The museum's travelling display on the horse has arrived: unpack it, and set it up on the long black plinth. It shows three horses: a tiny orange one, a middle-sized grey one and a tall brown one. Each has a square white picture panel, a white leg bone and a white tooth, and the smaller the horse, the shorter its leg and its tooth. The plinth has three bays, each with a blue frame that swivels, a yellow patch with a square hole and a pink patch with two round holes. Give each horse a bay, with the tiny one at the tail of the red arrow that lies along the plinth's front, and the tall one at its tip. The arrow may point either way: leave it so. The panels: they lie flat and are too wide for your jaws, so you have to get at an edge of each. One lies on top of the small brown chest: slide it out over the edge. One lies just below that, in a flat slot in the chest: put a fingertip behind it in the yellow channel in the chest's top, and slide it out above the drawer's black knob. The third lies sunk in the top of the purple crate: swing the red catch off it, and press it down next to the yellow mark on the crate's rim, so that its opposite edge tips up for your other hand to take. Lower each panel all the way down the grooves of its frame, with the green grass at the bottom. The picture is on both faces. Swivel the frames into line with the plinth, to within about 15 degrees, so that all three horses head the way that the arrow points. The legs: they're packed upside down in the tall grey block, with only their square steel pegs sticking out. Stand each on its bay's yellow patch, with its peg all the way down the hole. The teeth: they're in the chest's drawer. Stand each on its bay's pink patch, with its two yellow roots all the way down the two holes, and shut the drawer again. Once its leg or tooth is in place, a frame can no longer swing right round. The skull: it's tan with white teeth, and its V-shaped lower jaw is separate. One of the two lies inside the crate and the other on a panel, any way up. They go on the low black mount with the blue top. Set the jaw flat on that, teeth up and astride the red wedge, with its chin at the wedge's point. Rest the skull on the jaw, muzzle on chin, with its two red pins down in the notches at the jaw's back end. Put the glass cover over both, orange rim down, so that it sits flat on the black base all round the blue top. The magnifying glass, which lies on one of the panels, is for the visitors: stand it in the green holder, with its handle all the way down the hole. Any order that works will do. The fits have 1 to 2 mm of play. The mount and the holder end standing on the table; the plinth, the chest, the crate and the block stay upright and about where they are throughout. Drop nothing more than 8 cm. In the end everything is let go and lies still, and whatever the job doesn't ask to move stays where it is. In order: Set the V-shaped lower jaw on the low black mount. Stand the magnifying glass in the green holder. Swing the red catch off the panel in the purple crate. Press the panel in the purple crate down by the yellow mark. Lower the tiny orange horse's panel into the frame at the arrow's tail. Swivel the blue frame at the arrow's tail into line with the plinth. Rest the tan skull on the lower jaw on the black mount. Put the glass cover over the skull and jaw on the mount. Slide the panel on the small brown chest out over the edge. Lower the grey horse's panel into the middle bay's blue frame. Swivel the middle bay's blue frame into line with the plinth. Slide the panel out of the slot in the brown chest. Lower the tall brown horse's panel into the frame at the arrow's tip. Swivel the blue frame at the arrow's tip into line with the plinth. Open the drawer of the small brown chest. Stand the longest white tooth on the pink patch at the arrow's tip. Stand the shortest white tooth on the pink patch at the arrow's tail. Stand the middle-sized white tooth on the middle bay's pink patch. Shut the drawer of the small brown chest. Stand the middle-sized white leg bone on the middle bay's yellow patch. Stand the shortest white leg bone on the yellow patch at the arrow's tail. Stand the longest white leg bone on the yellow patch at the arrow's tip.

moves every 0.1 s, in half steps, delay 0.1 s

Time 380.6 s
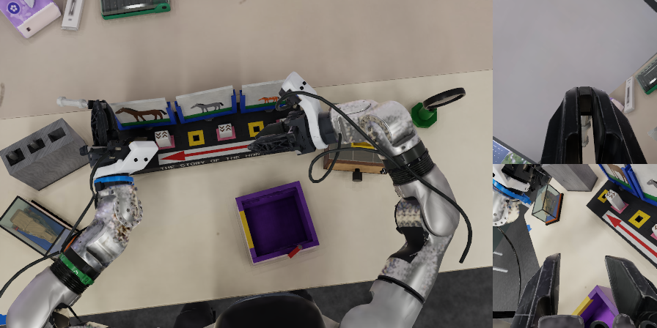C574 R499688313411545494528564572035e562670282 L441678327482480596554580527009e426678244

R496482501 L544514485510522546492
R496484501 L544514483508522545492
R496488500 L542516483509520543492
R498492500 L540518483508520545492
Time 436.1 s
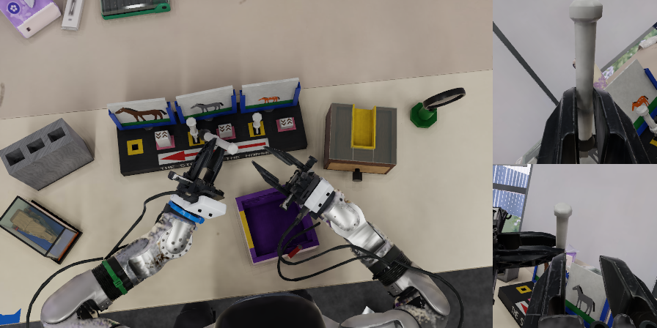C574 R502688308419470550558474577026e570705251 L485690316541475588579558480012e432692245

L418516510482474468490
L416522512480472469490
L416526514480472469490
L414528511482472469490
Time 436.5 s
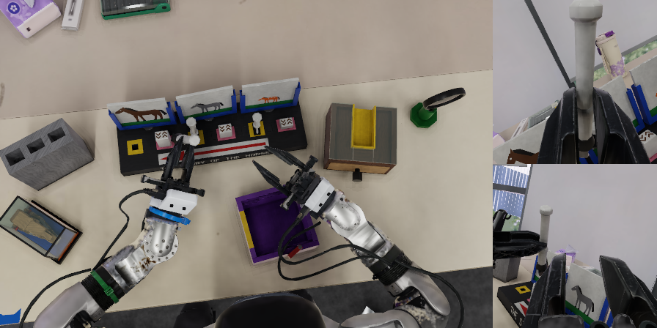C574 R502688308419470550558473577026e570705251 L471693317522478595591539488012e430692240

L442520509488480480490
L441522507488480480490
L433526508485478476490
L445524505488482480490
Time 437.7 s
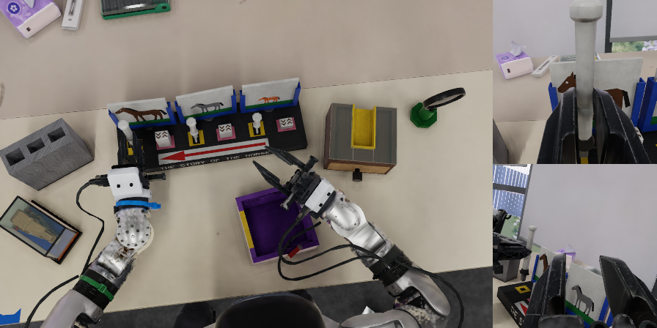C574 R502688308419470550558473577026e570705251 L445705323486497599599505514012e431695238

L483518510495494493490
L485514508495496495490
L491512505
L494516503
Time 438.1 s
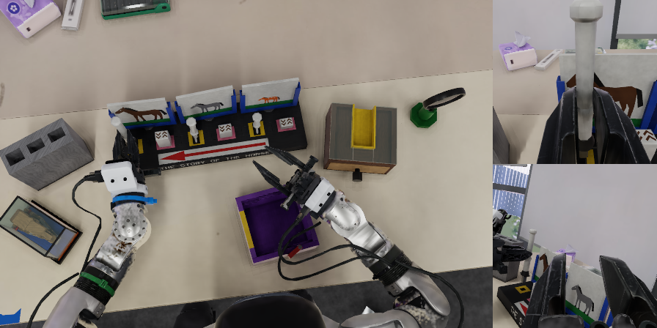C574 R502688308419470550558473577026e570705251 L442707325483499599599501517012e432696239

L498518504
L498520504
L500514502
L502508500
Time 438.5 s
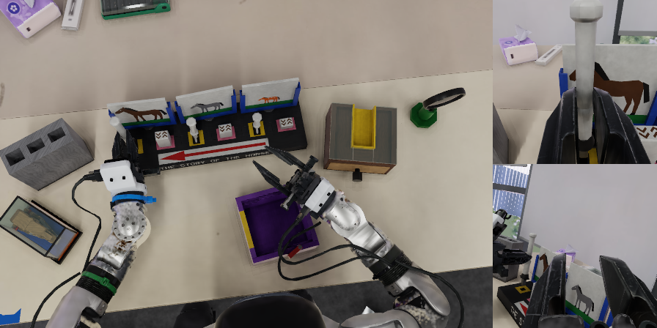C574 R502688308419470550558473577026e570705251 L441710326482501598598499518012e433697239

L502504500
L504504500
L502504500
L504502499
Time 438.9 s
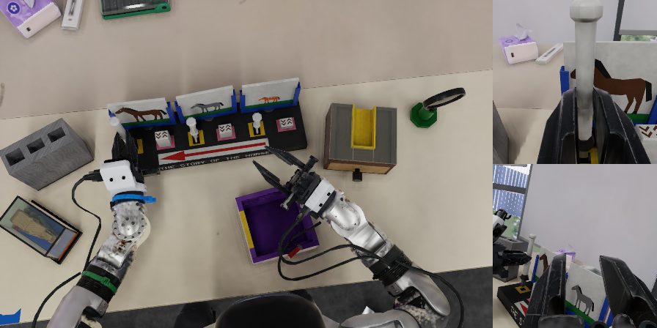C574 R502688308419470550558473577026e570705251 L441710326482501598598500518012e433697239

hold
hold
hold
hold
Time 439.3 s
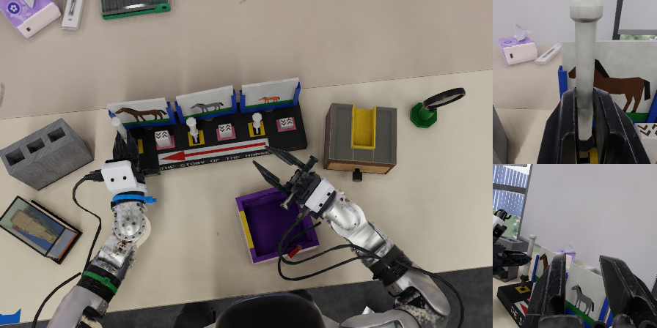C574 R502688308419470550558473577026e570705251 L441710326483501599599500517012e433697239

L502504500
L502508500
L500510500
L498510500
L498510500
L500512500
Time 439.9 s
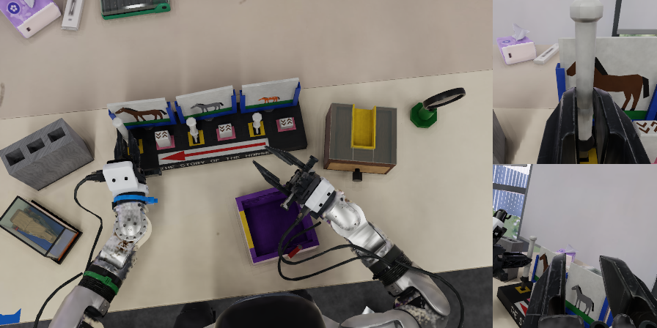C574 R502688308419470550558473577026e570705251 L442711326483501599599501517012e433698239

L498512500
L498512498
L498516498
L500520498
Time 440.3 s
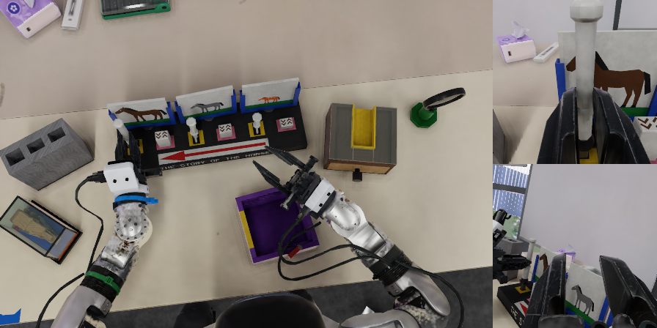C574 R502688308419470550558473577026e570705251 L442713326483500599599501517012e434698239

L498522500
L498522500
L498522500
L498522500
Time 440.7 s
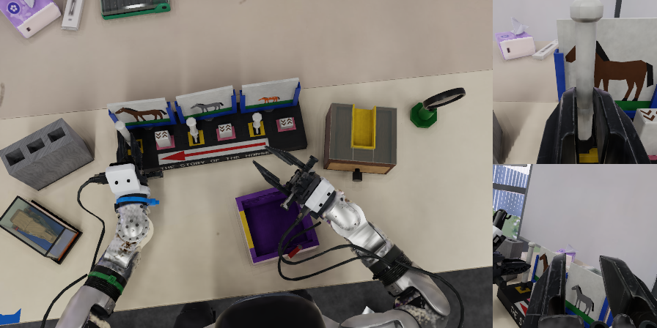C574 R502688308419470550558473577026e570705251 L441715326483500599599500517012e435700240

L498518500
L498510498
L500506498
L500504498
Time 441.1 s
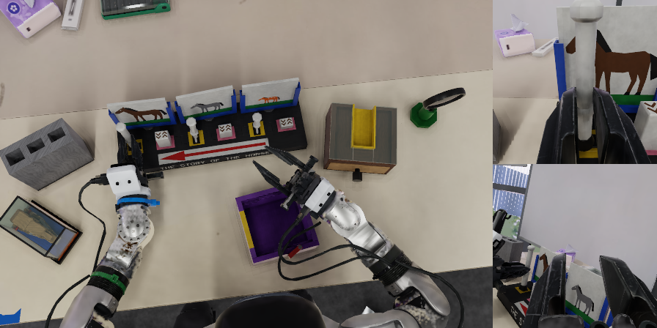C574 R502688308419470550558473577026e570705251 L441717326483500599599501517012e436701240

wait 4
L500502500498500500518
L500502500498500500518
L500502500498500500514
hold
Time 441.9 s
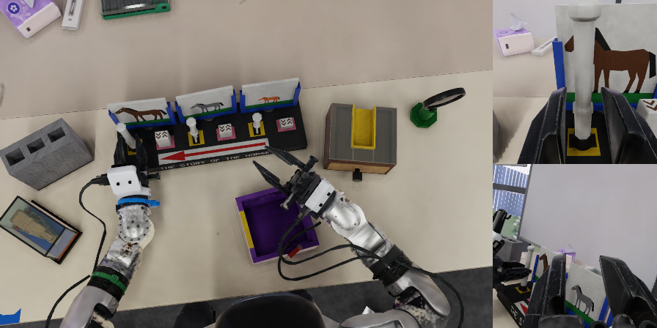C574 R502688308419470550558473577026e570705251 L442718326484501599599501516027e436701240

hold
hold
hold
R522496485 L502500486
R544492471 L506500470
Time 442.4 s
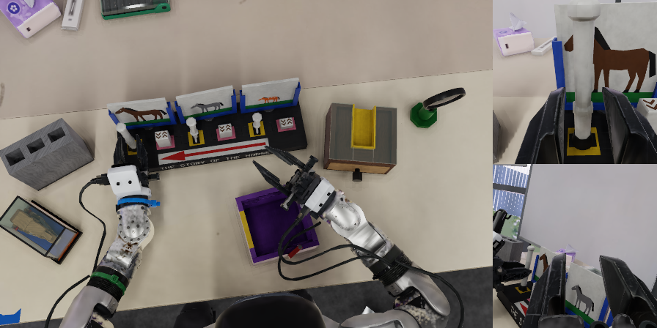C574 R503688308419470551558473577026e570704250 L442718326484501599599501516028e436701239

R553484462 L510488453
R546476467 L514474451
R537478474 L516468456
R524482485 L513476473
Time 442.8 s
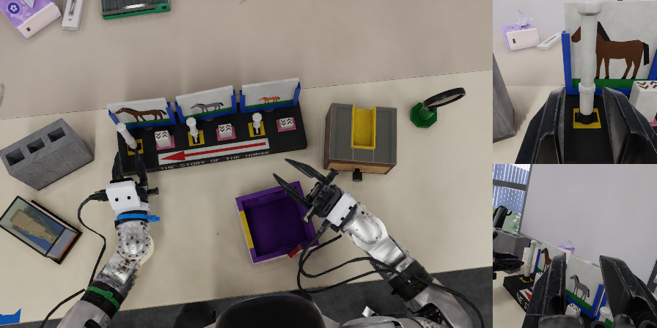C574 R511688303419472551558473577026e576700244 L442717318483503598598501517028e433699234

R511486493 L511482479
R502492496 L506484481
R500496498 L505484476
L504484480
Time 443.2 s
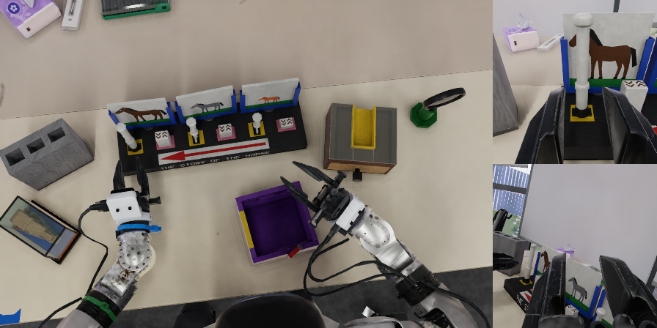C574 R513686302419470550558473577026e577699242 L443714313483502599599500517028e431697230

L506486485
L506488487
L504490484
L504490484
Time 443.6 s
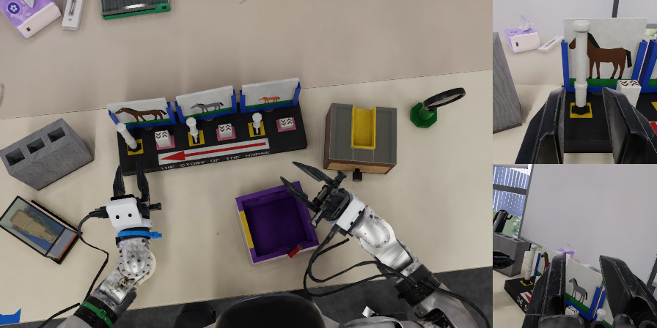C574 R513686301419470550558473577026e577699242 L444713311483502599599500517028e430695228

L503490488
L503492494
L500494498
L500496500
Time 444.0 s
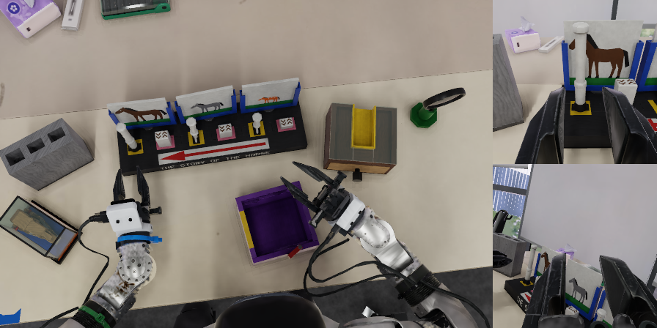C574 R513686301419470550558473577026e577699242 L445712309483502599599500517028e430694227

hold
hold
hold
hold
hold
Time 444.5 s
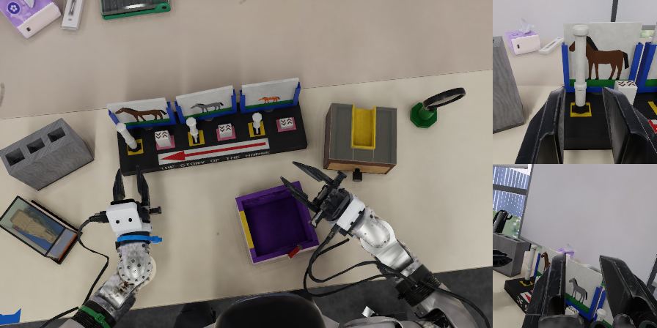C574 R513686301419470550558473577026e577699242 L445712309483501599599501517028e430694227

hold
hold
hold
hold
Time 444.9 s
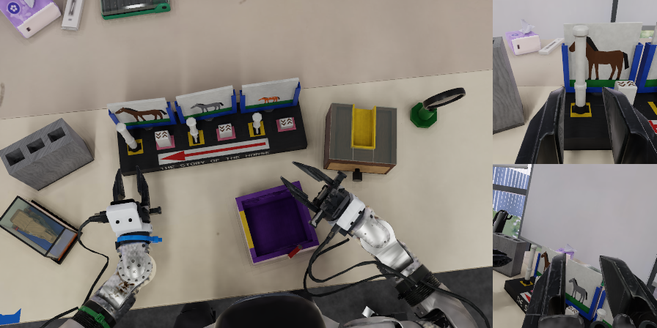C574 R513686301419470550558473577026e577699242 L445711309483501599599501517028e430694227

hold
hold
hold
hold
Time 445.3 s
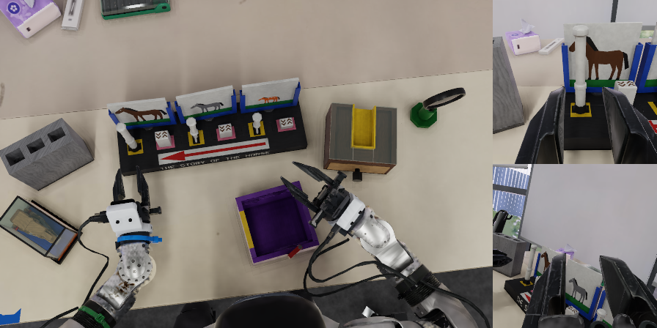C574 R513686301419470550558473577026e577699242 L445711309483501599599501517028e430694227

done
